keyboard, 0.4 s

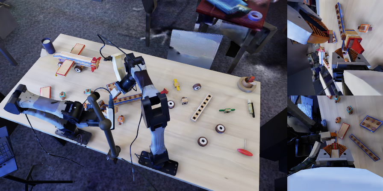R -150 844 524, -63 76 -18, 42 53 74, 30. L -232 926 510, 27 63 72, -5 76 -65, 31. Camera 1037, 0 85 53, 100 0 0

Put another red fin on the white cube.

R> a2 f8 s6 k1 x30 L> x31
